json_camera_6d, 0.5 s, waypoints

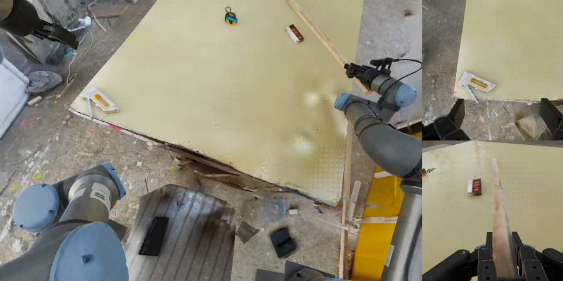R 641 -345 1147, -28 -61 74, 96 -19 20, 25. L -381 -251 627, 8 0 100, 95 30 -8, 88. Camera 1025, 8 -43 -90
{"right": {"position": [0.641, -0.345, 1.147], "rotation": [-0.023, -0.770, -0.638, 0.960, -0.195, 0.200], "gripper": 0.025}, "left": {"position": [-0.381, -0.251, 0.627], "rotation": [0.297, -0.955, -0.023, 0.951, 0.298, -0.079], "gripper": 0.088}}

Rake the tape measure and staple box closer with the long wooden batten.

{"right": {"position": [0.625, -0.318, 1.208], "rotation": [-0.125, -0.908, -0.399, 0.950, -0.226, 0.216], "gripper": 0.000}, "left": {"position": [-0.381, -0.251, 0.627], "rotation": [0.297, -0.955, -0.023, 0.951, 0.298, -0.079], "gripper": 0.088}}
